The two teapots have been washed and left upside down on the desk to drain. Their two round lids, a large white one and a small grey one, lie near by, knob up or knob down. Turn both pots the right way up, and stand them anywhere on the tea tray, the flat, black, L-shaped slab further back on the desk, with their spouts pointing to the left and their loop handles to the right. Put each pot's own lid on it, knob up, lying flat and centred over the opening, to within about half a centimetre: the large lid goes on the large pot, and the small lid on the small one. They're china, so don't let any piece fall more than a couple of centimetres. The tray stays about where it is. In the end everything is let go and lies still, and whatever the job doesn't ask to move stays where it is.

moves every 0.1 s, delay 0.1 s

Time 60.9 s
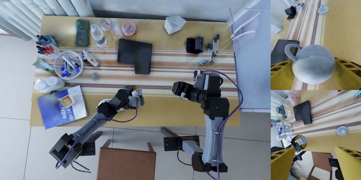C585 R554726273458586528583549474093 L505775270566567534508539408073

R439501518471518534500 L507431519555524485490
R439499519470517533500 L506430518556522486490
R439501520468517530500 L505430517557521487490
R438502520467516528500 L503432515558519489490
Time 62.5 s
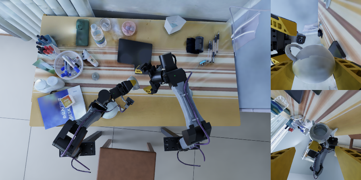C585 R510742286423564495542544421093 L502760287584513553483599502073

R496502496496499502500 L498471497513504495490
R497502497497499501500 L498472496512504495490
R498502498 L499474497511503495490
L499476497510502495490
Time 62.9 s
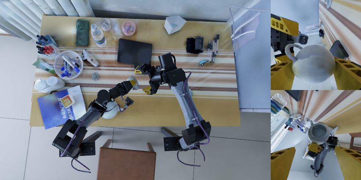C585 R509743285422562493542543420093 L501758286585510551484599507074

L500479497508501496490
L500483499505500497490
L499487500503500498490
L499490500
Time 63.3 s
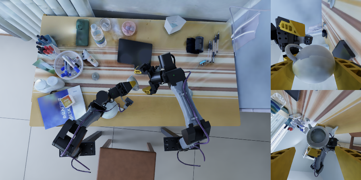C585 R509743285422562493542543420093 L502755286586505550487598512074

L499491500
L499494500
L500497501
hold
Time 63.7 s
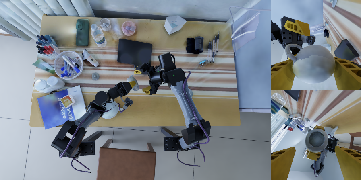C585 R509743285422562492542543420093 L501752286586503550488598514074

L500502501
L500502501
L500502501
L500502501
